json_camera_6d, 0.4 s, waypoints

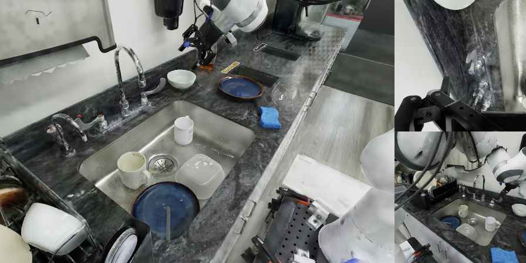R -42 -272 828, -66 55 52, 51 83 -23, 88. Camera 531, 6 -76 -65
{"arm": {"position": [-0.042, -0.272, 0.828], "rotation": [0.559, -0.115, 0.821, 0.508, 0.830, -0.229], "gripper": 0.088}}

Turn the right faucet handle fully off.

{"arm": {"position": [-0.035, -0.269, 0.820], "rotation": [0.565, -0.111, 0.818, 0.512, 0.824, -0.242], "gripper": 0.088}}
